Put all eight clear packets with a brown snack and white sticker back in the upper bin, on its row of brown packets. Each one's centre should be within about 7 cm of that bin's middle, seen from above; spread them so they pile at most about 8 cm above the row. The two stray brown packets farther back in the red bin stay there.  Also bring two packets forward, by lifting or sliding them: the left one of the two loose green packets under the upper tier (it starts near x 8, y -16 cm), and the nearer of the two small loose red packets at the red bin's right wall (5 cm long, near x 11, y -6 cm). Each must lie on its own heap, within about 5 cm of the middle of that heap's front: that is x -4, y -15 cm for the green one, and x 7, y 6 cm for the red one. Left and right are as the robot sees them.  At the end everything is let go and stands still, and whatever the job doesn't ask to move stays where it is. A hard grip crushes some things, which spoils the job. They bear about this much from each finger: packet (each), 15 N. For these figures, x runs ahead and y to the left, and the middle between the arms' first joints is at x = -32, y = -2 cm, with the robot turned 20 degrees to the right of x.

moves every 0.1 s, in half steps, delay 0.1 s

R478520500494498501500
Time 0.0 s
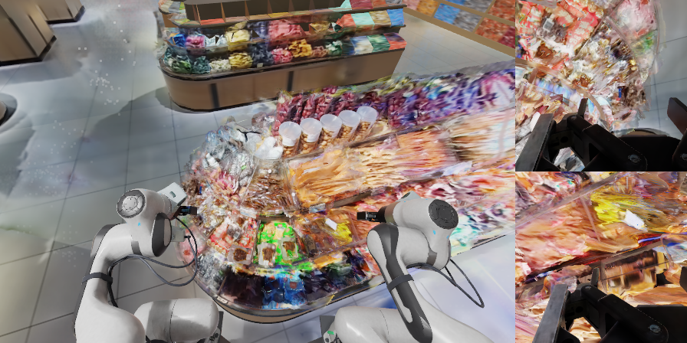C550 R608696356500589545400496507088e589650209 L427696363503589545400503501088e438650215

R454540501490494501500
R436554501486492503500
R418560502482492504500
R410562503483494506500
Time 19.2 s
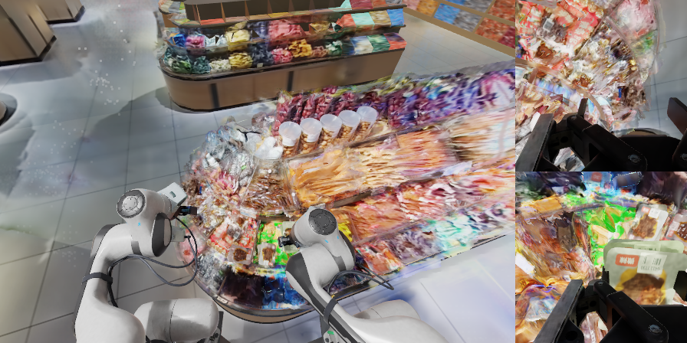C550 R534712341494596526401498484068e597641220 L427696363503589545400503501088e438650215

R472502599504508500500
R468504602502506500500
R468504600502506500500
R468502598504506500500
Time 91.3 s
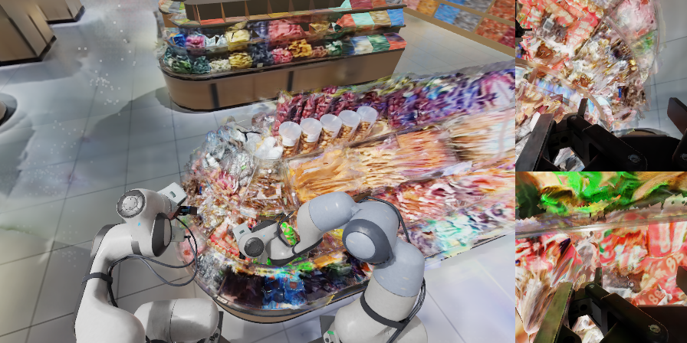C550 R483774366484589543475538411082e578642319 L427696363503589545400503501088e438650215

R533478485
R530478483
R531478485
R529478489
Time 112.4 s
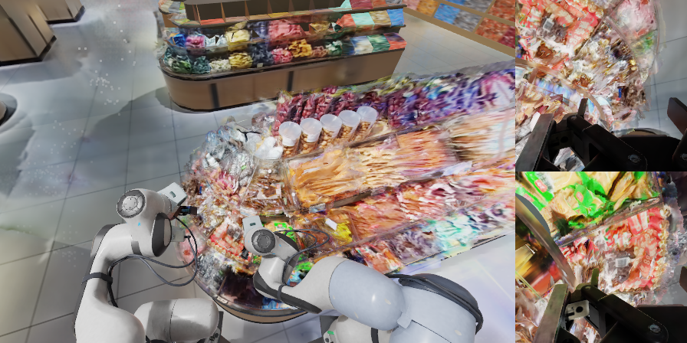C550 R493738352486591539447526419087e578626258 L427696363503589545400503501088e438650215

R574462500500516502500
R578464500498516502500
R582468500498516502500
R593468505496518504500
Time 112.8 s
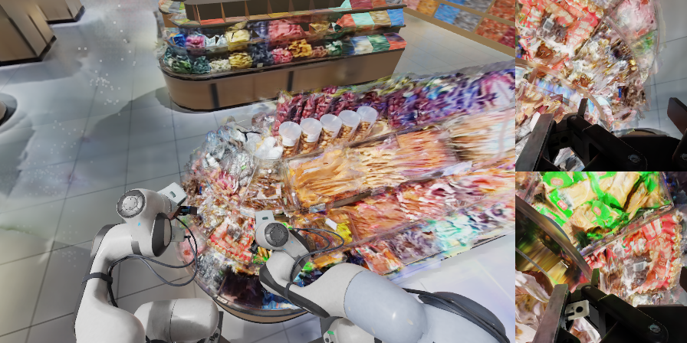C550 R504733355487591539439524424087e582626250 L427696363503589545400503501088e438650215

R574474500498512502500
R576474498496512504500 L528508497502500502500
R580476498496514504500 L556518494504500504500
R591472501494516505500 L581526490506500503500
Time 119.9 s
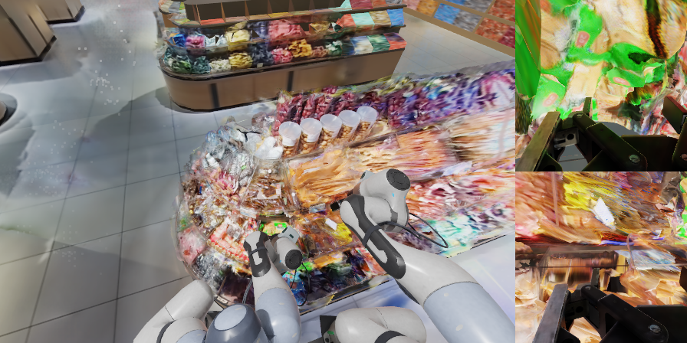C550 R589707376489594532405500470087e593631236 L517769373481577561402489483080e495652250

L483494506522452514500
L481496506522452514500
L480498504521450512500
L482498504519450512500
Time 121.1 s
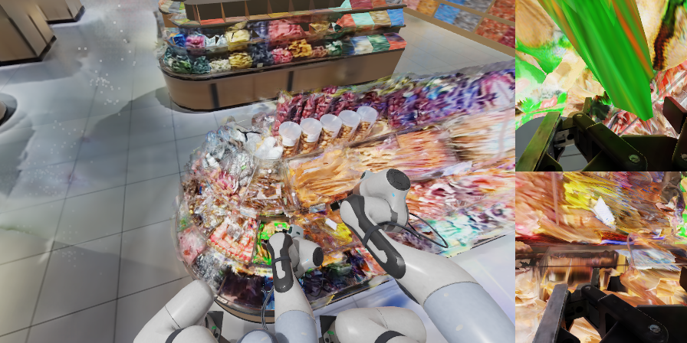C550 R589706376490594533405500470087e593631236 L513770372451569554419488443080e503668242

L498498502
hold
L498498498
L500498496
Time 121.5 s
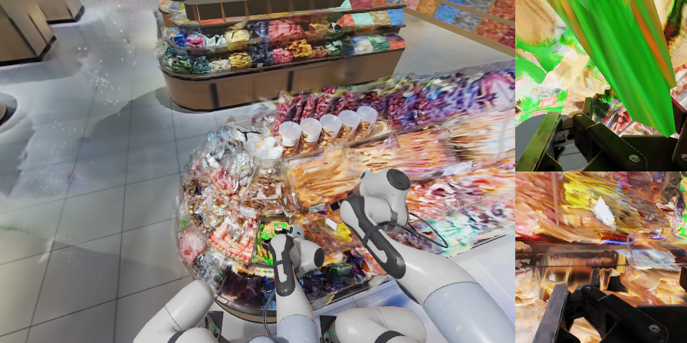C550 R589706376490594533405500470087e593631236 L513770373450566555420488442080e504672240

L500498496
L498498496
L498498498
L498498498
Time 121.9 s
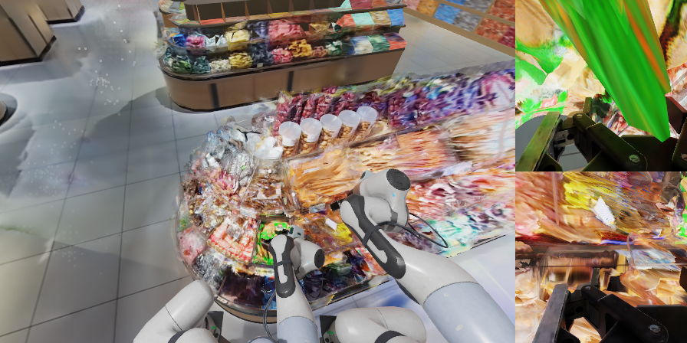C550 R589706376490594533405500470087e593631236 L513770373450566556419487442080e504673240

L498498496
L498500496
L497500494
L497502494
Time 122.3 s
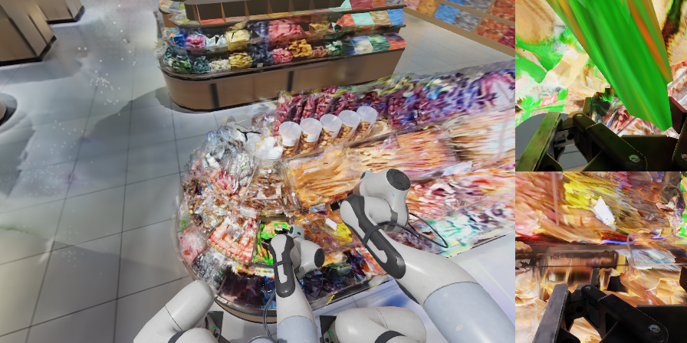C550 R589706376490594533405500470087e593631236 L513769373450566556419487442080e504672240

L499502494
L499502494
L497502494
L497502494
L500502496
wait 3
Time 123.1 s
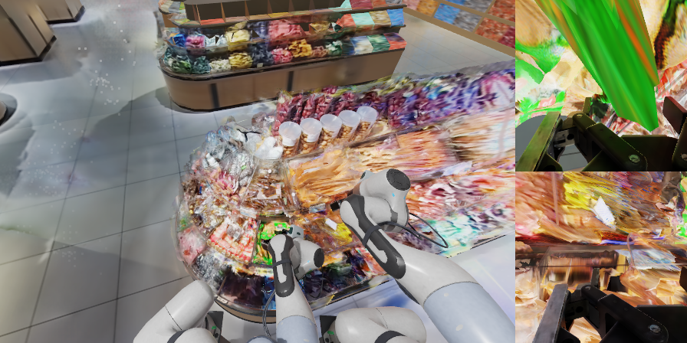C550 R589706376490594533405500470087e593631236 L513769372450567555419487442080e504671240

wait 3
L498506504
L497512506
L497514506
L497520508
L497524510
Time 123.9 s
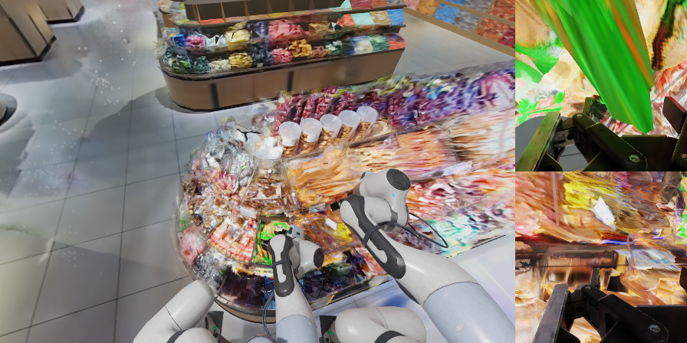C550 R589706376490594533405500470087e593631236 L512770372450567554420487442080e504671240

L499526512
L499522514
L501516514
L503512514
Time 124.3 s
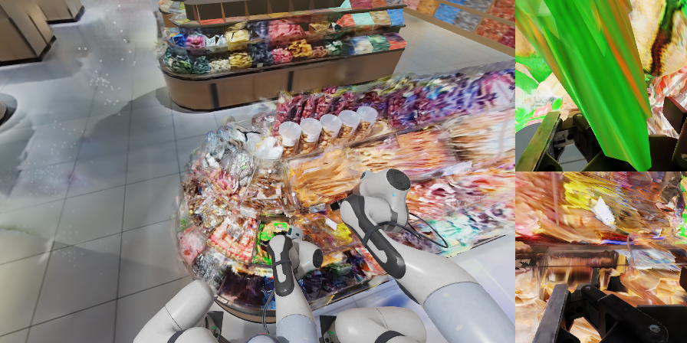C550 R589706376490594533405500470087e593631236 L511772372449567554420486442080e504671241

L503512512
L505512512
L505512512
L503510512
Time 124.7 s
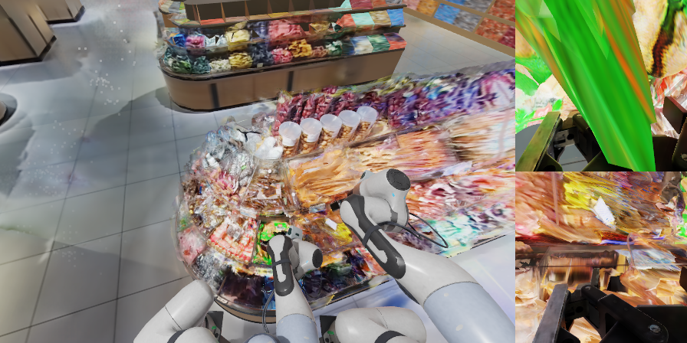C550 R589706376490594533405500470087e593631236 L512772372450568554419486443080e505672241

L501506510
L501502508
L503498506
L504496504
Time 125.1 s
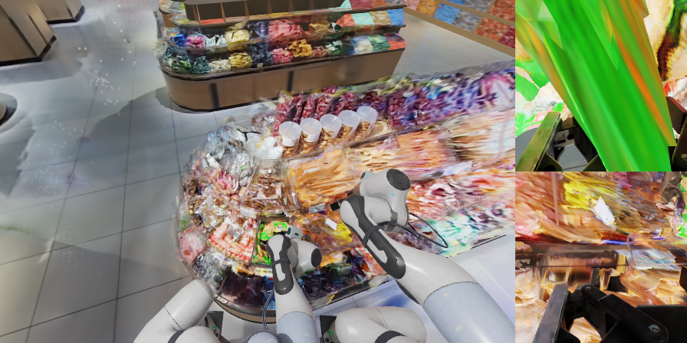C550 R589706376490594533405500470087e593631236 L511773373450568554419487443080e505672242

L504496504
L504496504
L502498504
hold
hold
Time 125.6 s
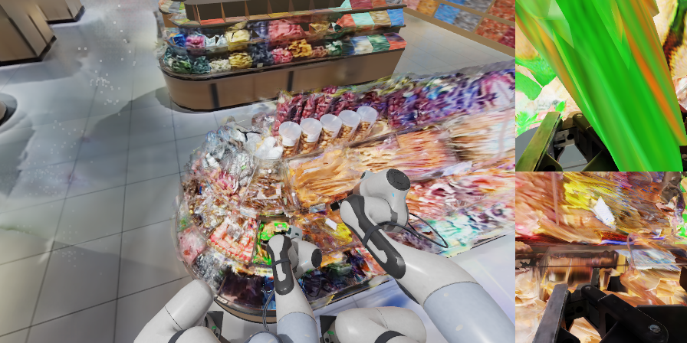C550 R589706376490594533405500470087e593631236 L512773374450567555419487443080e506673242

hold
hold
L500500496
L500500496
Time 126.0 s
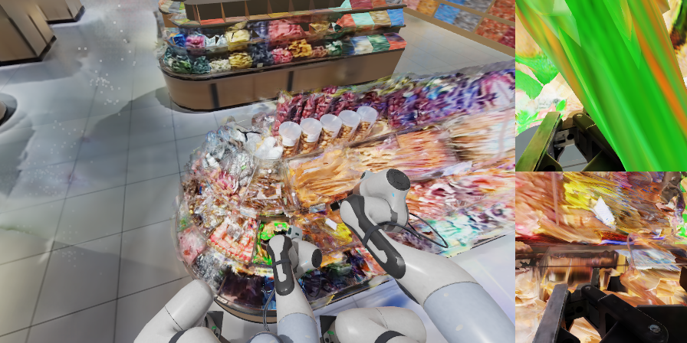C550 R589706376490594533405500470087e593631236 L512773374450567555419487443080e506673242

L500500496
L500500496
L500500496
L500500496
L500500496
L499506494
L499512494
L498512496
L498512498
L498512502
L498514504
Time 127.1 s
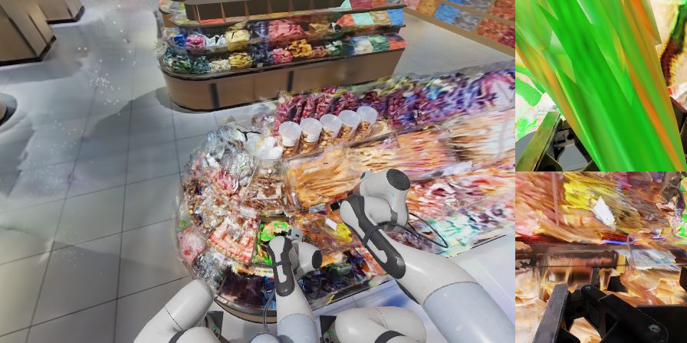C550 R589706376490594533405500470087e593631236 L512775373450567555419487442080e506674241

L497514506
L497512508
L497508510
L497504512
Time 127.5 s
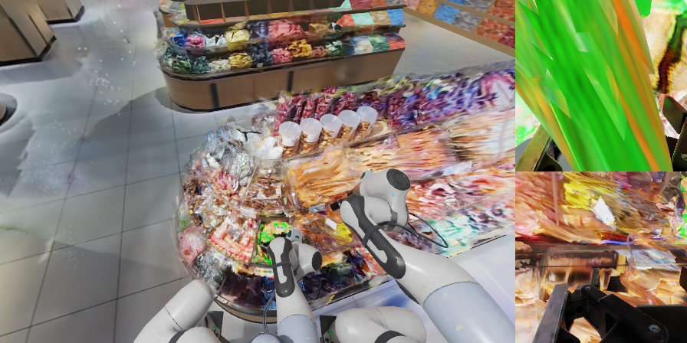C550 R589706376490594533405500470087e593631236 L512776372450567554419487442080e506674241

L499504514
L499502512
L499502512
L501502510
L503502508
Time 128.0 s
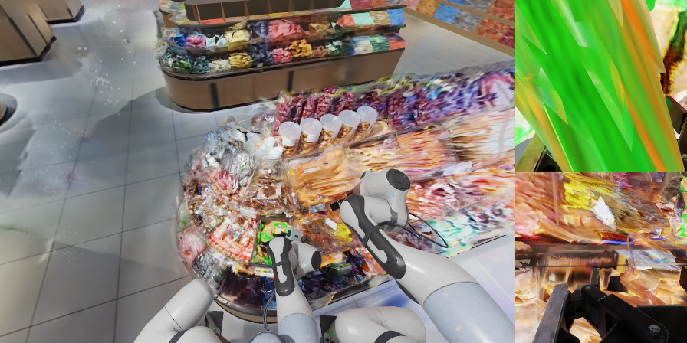C550 R589706376490594533405500470087e593631236 L511777373449567554420487442080e506675242

L504502504
hold
hold
hold
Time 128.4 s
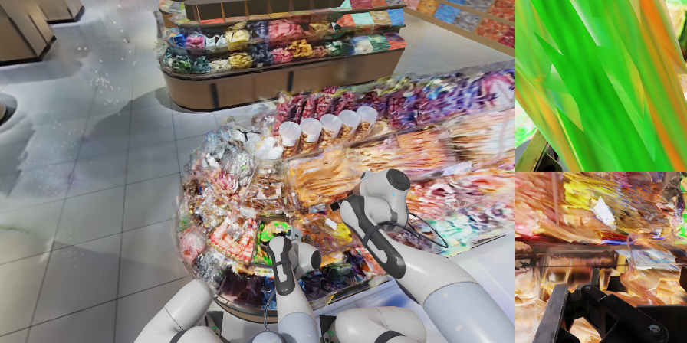C550 R589706376490594533405500470087e593631236 L512777374450567555419487442080e507675242

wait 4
L498498498500500500490
L498498498500500500490
L498498498500500500491
hold
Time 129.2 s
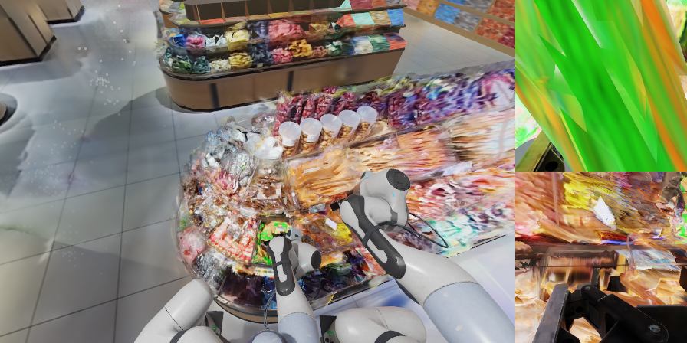C550 R589706376490594533405500470087e593631236 L512777374450567555419487442070e507675242

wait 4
L498498498500500500506
L498498498500500500506
L498498498500500500505
hold
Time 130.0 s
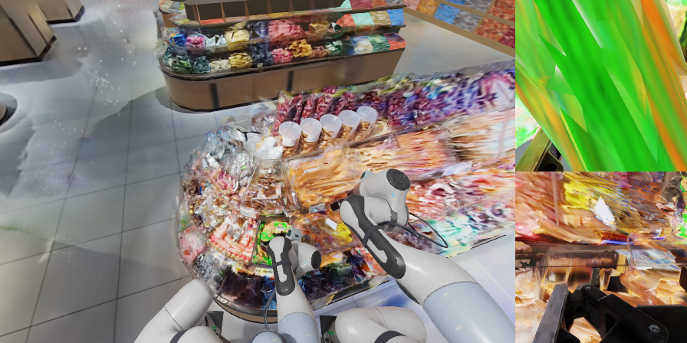C550 R589707376490594533405500470087e593631236 L512777373450567555419487442076e507675242

hold
hold
hold
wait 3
L500500500498500500494
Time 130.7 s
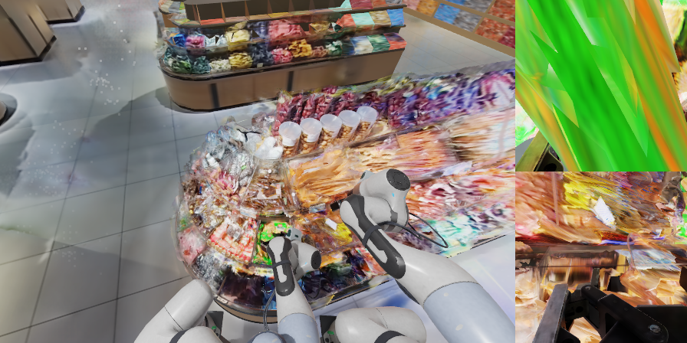C550 R589707376490594533405500470087e593631236 L512777373450567555419487442076e507675242

L500500500498500500494
L502500500498500500494
hold
hold
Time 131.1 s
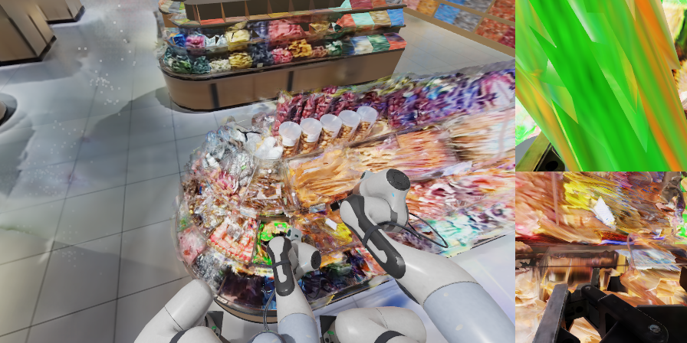C550 R589707376490594533405500470087e593631236 L512777373450567555419487442070e507675242

hold
hold
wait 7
L502502500500500500505
L502502500500500500505
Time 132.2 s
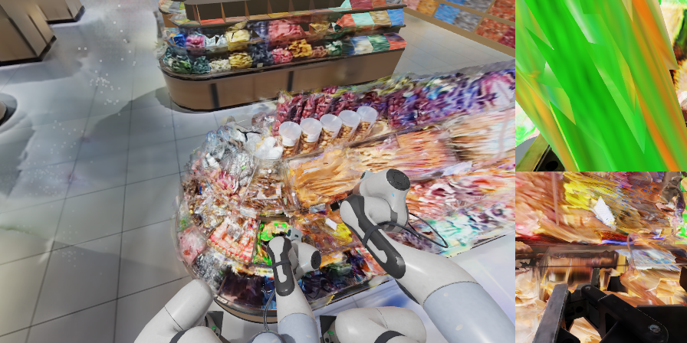C550 R589707376490594533405500470087e593631236 L512777373450567555419487442070e507675242

L502502500500500500505
hold
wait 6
L498502500500500500494
L498502500500500500494
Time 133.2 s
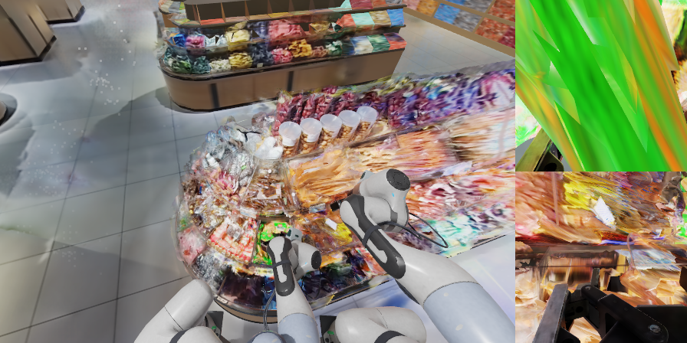C550 R589707376490594533405500470087e593631236 L512777373450567555419487443075e507675242

L498502500500500500495
hold
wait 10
L500500500500500500505
L500500500500500500505
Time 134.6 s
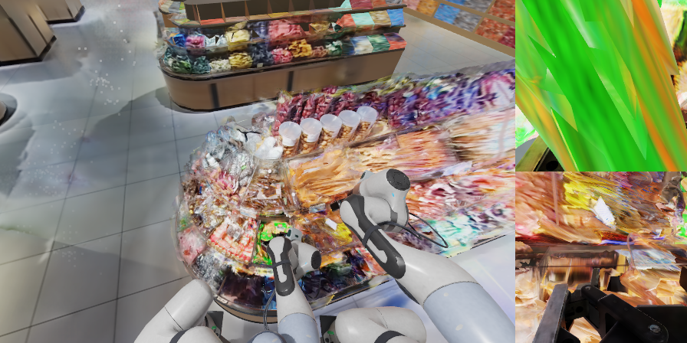C550 R589707376490594533405500470087e593631236 L512777373450567555419487442069e507675242

L500500500500500500505
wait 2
L504498500
L504498500
L504498500
L504498500
L504498500
L502498500500500500494
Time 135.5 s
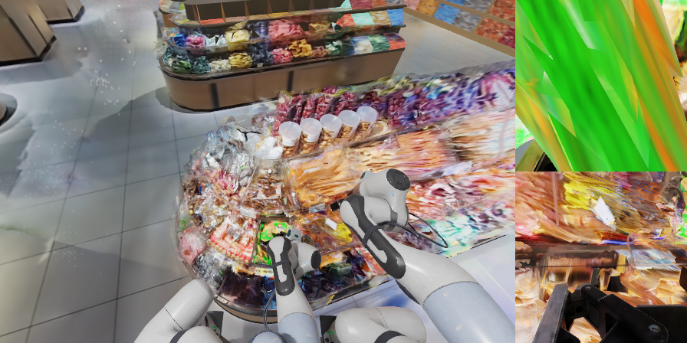C550 R589707376490594533405500470087e593631236 L511777373450567555419487442074e507675242

L500498500500500500494
L500498500500500500494
hold
hold
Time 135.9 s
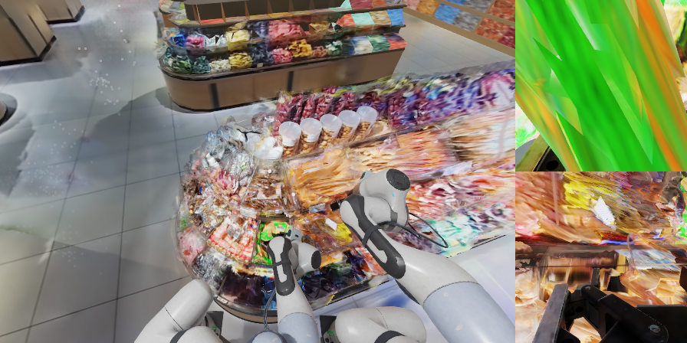C550 R589707376490594533405500470087e593631236 L512777373450567555419487442068e507675242

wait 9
L500500498500500500505
L500500498500500500505
L500500498500500500505
hold
hold
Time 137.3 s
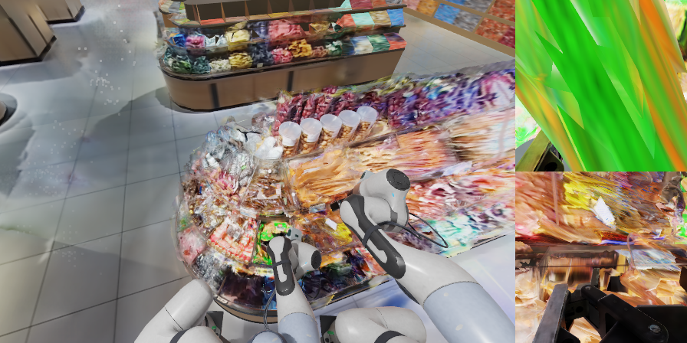C550 R589707376490594533405500470087e593631236 L512777373450567555419487442073e507675242

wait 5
L498500500500500500494
L498500500500500500494
L498500500500500500494
hold
hold
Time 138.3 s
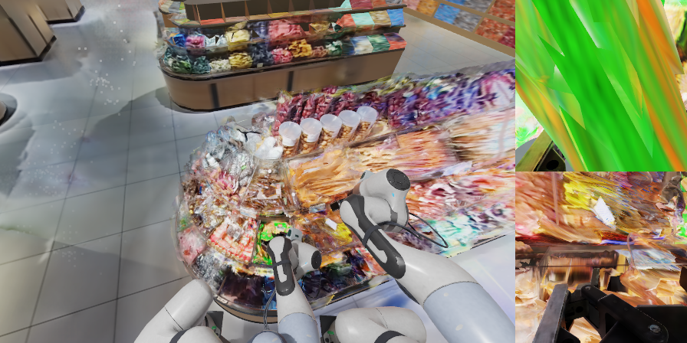C550 R589706376490594533405500470087e593631236 L512777373450567555419487443067e507675242

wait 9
L498500500500500500506
L498500500500500500506
L498500500500500500505
hold
hold
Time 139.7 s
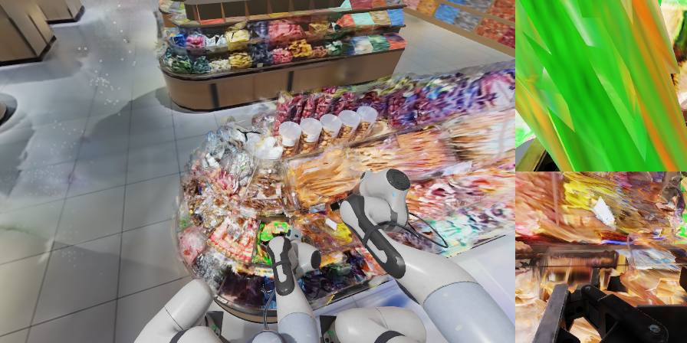C550 R589706376490594533405500470087e593631236 L511777373450567555419487442073e507675242

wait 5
L502498502500500500494
L502498502500500500494
L502500500500500500494
hold
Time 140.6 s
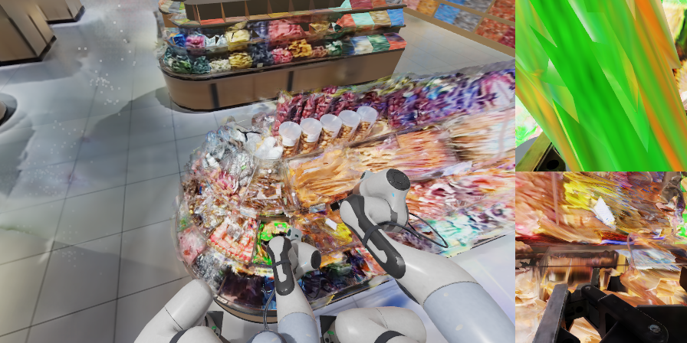C550 R589706376490594533405500470087e593631236 L512777373450567555419487443066e507675242

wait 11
L500500500500500500505
L500500500500500500505
L500500500500500500505
hold
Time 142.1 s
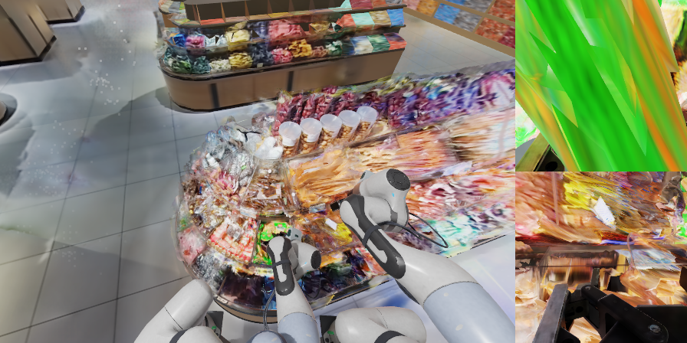C550 R589706376490594533405500470087e593631236 L512777373450567555419487443071e507675242

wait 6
L500498502500500500494
L500498502500500500494
L500498502500500500494
hold
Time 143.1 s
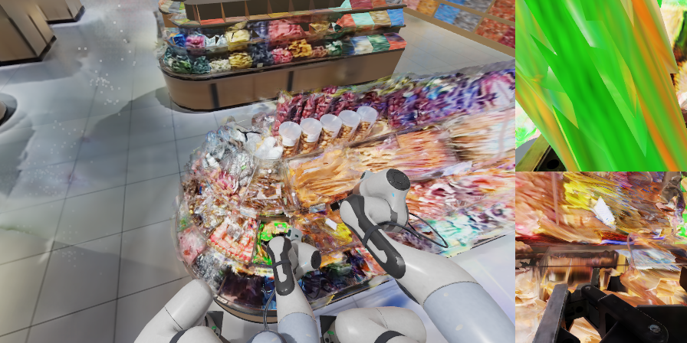C550 R589706376490594533405500470087e593631236 L512777373450567555419487443066e507675242

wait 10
L500502500500500500506
L500502500500500500506
L500500500500500500506
hold
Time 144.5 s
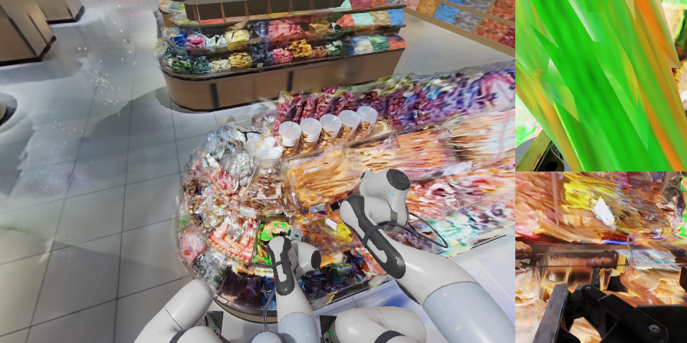C550 R589706376490594533405500470087e593631236 L512777373450567555419487442071e507675242

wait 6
L500500500500500500494
L500502500500500500494
L500500500500500500494
hold
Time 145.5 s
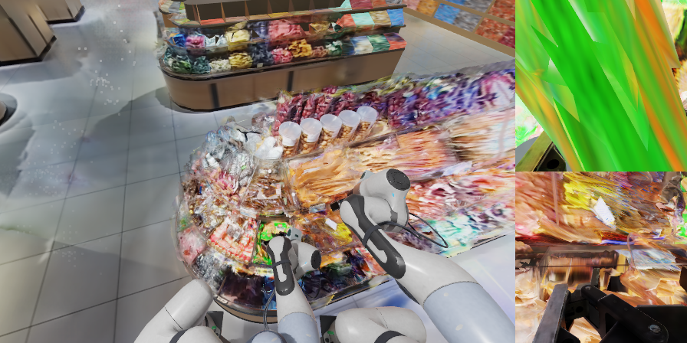C550 R589706376490594533405500470087e593631236 L512777373450567555419487442065e507675242

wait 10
L500502500500500500506
L500500500500500500506
L500500500500500500505
hold
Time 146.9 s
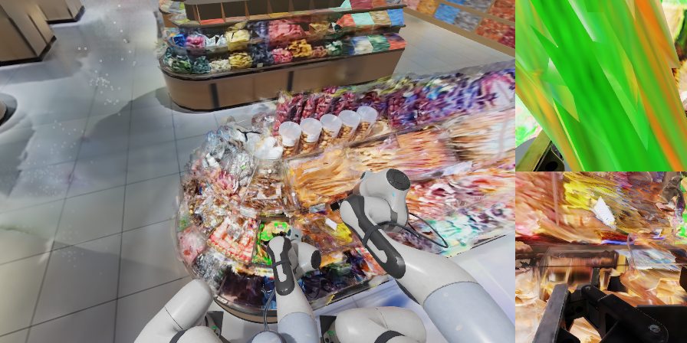C550 R589707376490594533405500470087e593631236 L512777373450567555419487442071e507675242

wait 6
L500500500500500500494
L500500500500500500494
L500500500500500500494
hold
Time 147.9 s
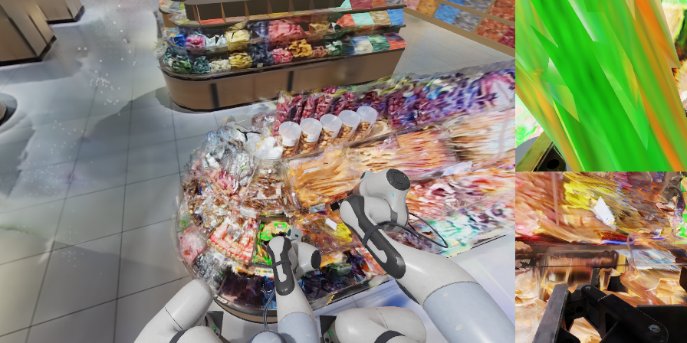C550 R589707376490594533405500470087e593631236 L512777373450567555419487442065e507675242

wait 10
L502492498
L502484496
L503476494
L505470489
L505476489
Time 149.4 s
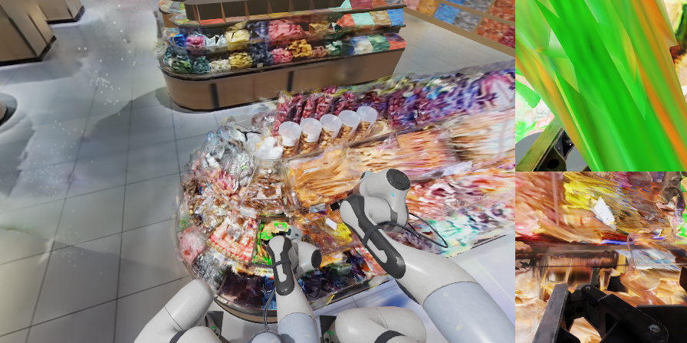C550 R589707376490594533405500470087e593631236 L512775374450567555419487442065e506674242

L505486489
L501494492
L499498492
L497498494
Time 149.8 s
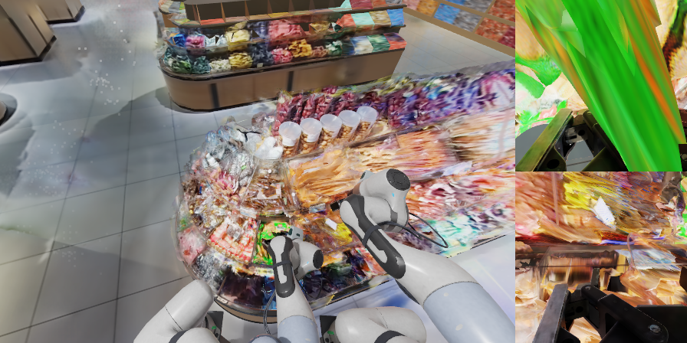C550 R589707376490594533405500470087e593631236 L513773373450567555419487442065e505674241

L497498494
L497498494
L497498494
L497498494
L498498496
L498498498
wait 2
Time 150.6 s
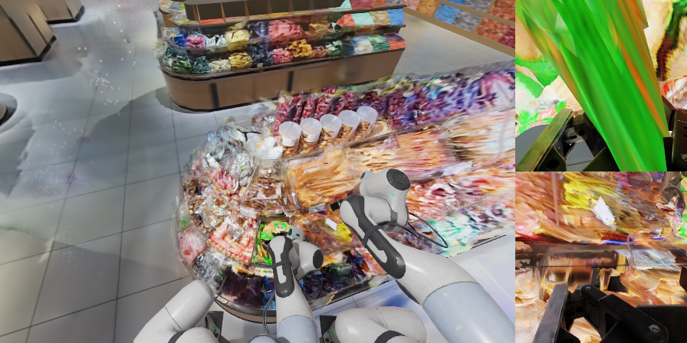C550 R589707376490594533405500470087e593631236 L512773372450568554419487442065e505673241

hold
hold
hold
L505494491496514496500
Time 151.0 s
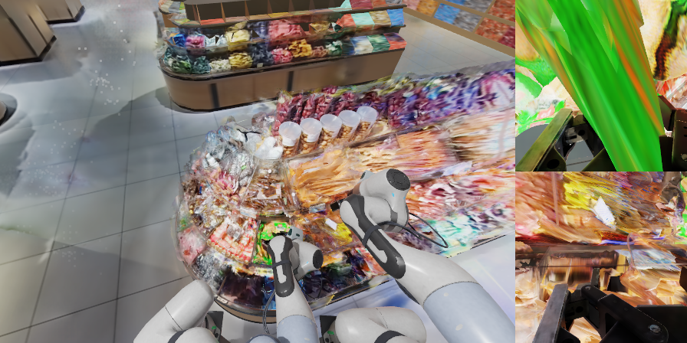C550 R589707376490594533405500470087e593631236 L512773372450567554419487443065e504672240

L510488483491528493500
L513482472485540489500
L512482461481546488500
L511488449478546486500
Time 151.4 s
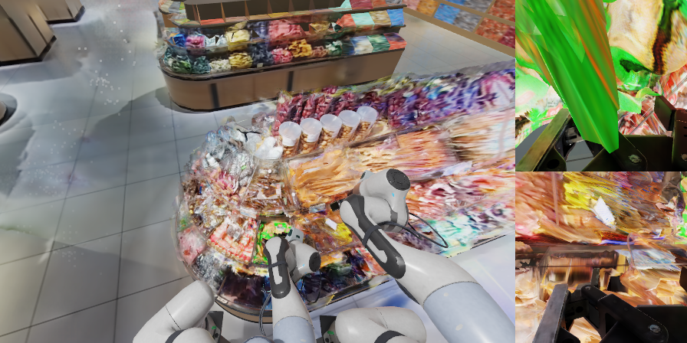C550 R589707376490594533405500470087e593631236 L514770371458570558412486454065e501668239

L510494443478548486500
L512502436478546486500
L512506436478544486500
L511508449483534488500
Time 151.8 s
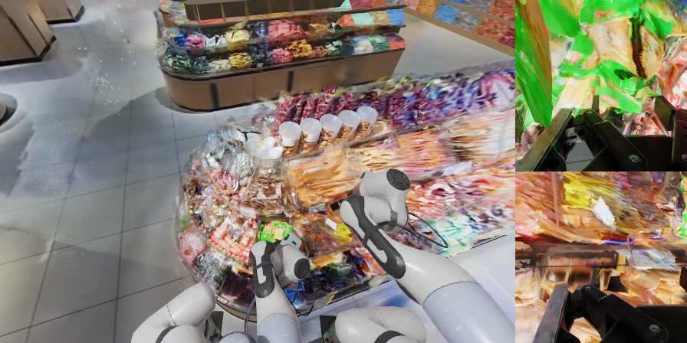C550 R589706376490594533405500470087e593631236 L515769363476577559404487477065e492655239

L512512459487526489500
L513512471491520491500
L514510480495516492500
L515504490497512494500
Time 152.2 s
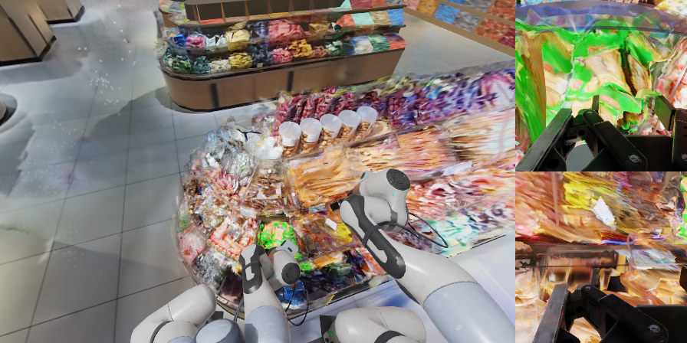C550 R589706376490594533405500470087e593631236 L515772356486582555401489491065e485647243

L514506497500508496500
L516510500502506496500
L516508502504504496500
L515512507504504496500
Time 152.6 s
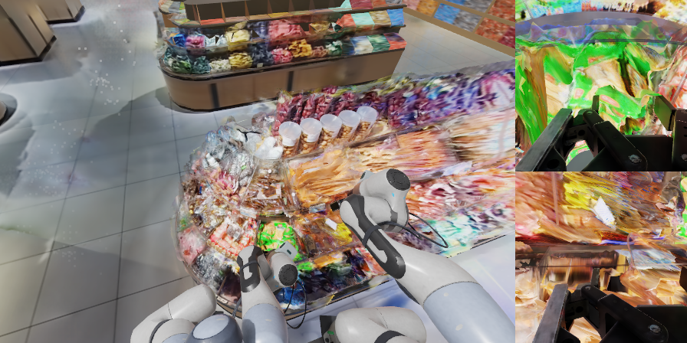C550 R589706376490594533405500470087e593631236 L515773354488583554401489494065e484645244

L511512511504502496500
L512512515503500494500
L510506517503498494500
L512502517503498494500
